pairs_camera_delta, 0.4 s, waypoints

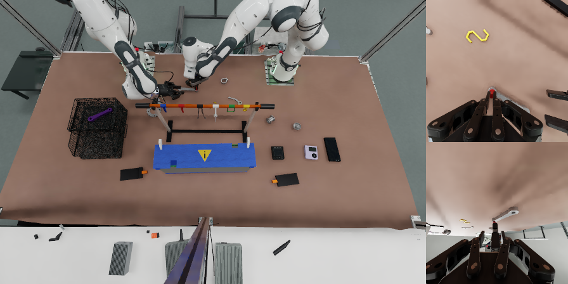R -210 -341 1127, 73 -22 64, -48 -83 27, 46. L -118 -380 1191, -1 36 93, -87 45 -18, 11. Camera 1050, 0 -31 -95

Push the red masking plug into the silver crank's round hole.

R: position x=+15 y=-1 z=+13 rotation rx=+0.3 ry=+0.4 rz=-0.2 | L: position x=+1 y=-1 z=+2 rotation rx=+1.4 ry=+0.5 rz=-0.3 grip=-11
